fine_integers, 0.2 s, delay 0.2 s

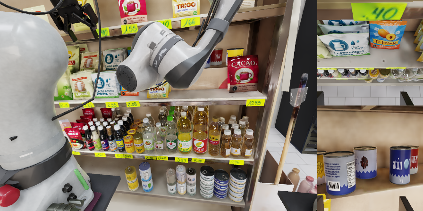R 469 38 160, 96 -29 -4, -29 -96 -3, 88. L 345 362 288, 46 -1 -89, 0 -100 1, 88. Camera -195 -13 242, 90 21 -38, 18 -98 -10
46910,3789,16016,21084,-3409,20422,8807,34465,36156,28761,30429,11,7410,8840

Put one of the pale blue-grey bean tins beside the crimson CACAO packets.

52203,6605,16859,20962,-3074,20351,8809,34465,36155,28762,30429,11,7410,8840
